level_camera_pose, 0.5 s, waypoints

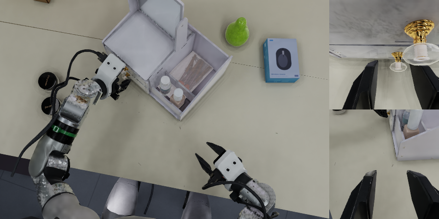R 95 747 67, -63 43 65, 72 1 69, 35. L -115 820 280, 46 72 52, 75 0 -66, 36. Camera 853, 0 98 22, 100 0 0
R524687267437543565572501569035 L471705320546572552575500434036

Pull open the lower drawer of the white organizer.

R524687267437543565572501569036 L472705320547571552574500433036
